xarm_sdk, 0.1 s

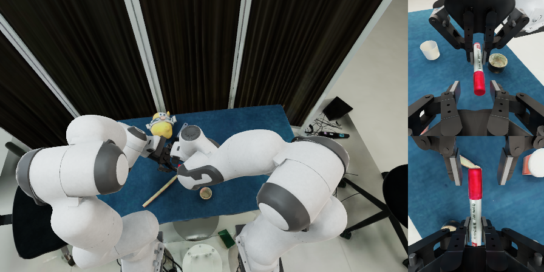R 298 2 130, 0 0 -100, 95 -31 0, 15. L 328 73 135, -26 -74 -62, -95 32 2, 45. Camera -112 -14 1137, 50 -3 -86, -8 -100 0
right.set_servo_cartesian([297.8, 2.4, 130.4, -179.8, 0.1, 71.7])
right.set_gripper_position(149)
left.set_servo_cartesian([327.9, 73.3, 135.4, 178.0, -51.6, -107.0])
left.set_gripper_position(449)

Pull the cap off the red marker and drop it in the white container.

right.set_servo_cartesian([295.9, 1.3, 129.2, -179.8, 0.2, 71.6])
right.set_gripper_position(2)
left.set_servo_cartesian([321.8, 74.7, 132.0, 179.6, -50.7, -108.5])
left.set_gripper_position(448)
